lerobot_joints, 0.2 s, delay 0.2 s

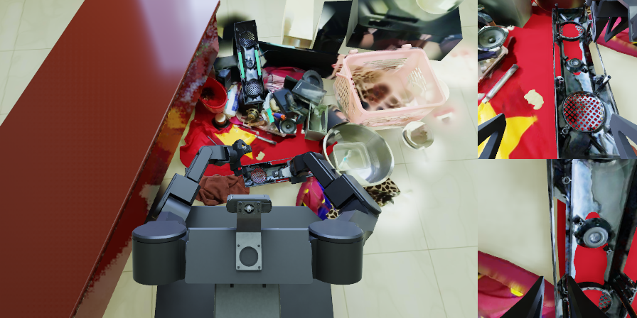R joints -25 30 47 -71 3 66 42, 347 -224 77, 0 4 -100, 99 16 0, 22. L joints 23 -8 -29 61 -2 -58 -16, 410 -33 142, 12 -77 -62, -99 -14 -1, 99. Camera -29 22 1368, 34 -1 -94, -1 -100 0
{"right_j1.pos": -25.2, "right_j2.pos": 29.9, "right_j3.pos": 46.7, "right_j4.pos": -71.0, "right_j5.pos": 3.1, "right_j6.pos": 65.7, "right_j7.pos": 41.9, "right_grip.pos": 22, "left_j1.pos": 23.4, "left_j2.pos": -7.6, "left_j3.pos": -28.6, "left_j4.pos": 60.9, "left_j5.pos": -1.9, "left_j6.pos": -58.2, "left_j7.pos": -16.3, "left_grip.pos": 99}

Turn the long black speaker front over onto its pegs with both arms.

{"right_j1.pos": -25.8, "right_j2.pos": 29.2, "right_j3.pos": 47.4, "right_j4.pos": -69.7, "right_j5.pos": 4.0, "right_j6.pos": 65.4, "right_j7.pos": 40.9, "right_grip.pos": 23, "left_j1.pos": 24.9, "left_j2.pos": -6.4, "left_j3.pos": -29.3, "left_j4.pos": 58.5, "left_j5.pos": -2.5, "left_j6.pos": -58.4, "left_j7.pos": -16.2, "left_grip.pos": 99}
